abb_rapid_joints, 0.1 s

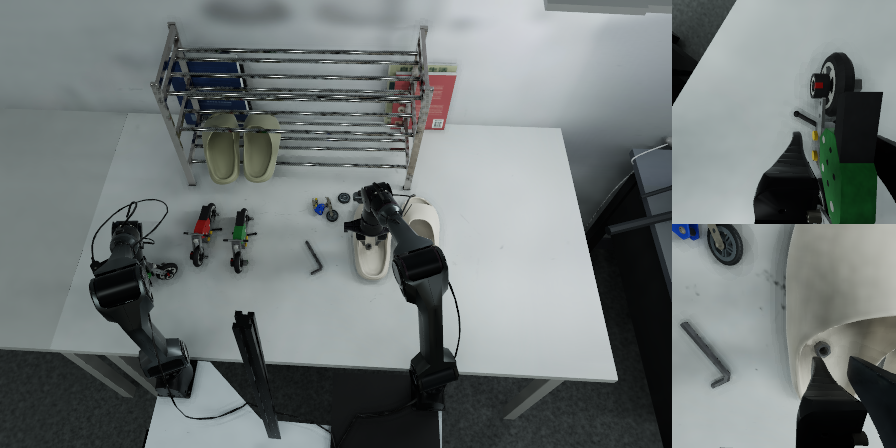R joints 20 114 -84 2 62 17, 366 -155 62, 0 0 -100, 5 -100 0, 27. L joints 24 92 -50 17 55 -113, 211 448 53, -14 20 -97, 81 58 0, 60. Camera -349 -123 1351, 51 4 -86, 6 -100 -1
T_ROB_R: MoveAbsJ [19.7,113.9,-84.1,2.1,61.9,17.3], vmax, fine, tool0;
T_ROB_R: g_MoveTo 27.0;
T_ROB_L: MoveAbsJ [23.7,92.1,-49.6,16.5,55.4,-113.3], vmax, fine, tool0;
T_ROB_L: g_MoveTo 60.0;

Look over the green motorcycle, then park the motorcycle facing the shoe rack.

T_ROB_R: g_MoveTo 26.9;
T_ROB_L: MoveAbsJ [25.1,89.7,-49.6,14.5,55.5,-110.4], vmax, fine, tool0;
T_ROB_L: g_MoveTo 60.3;
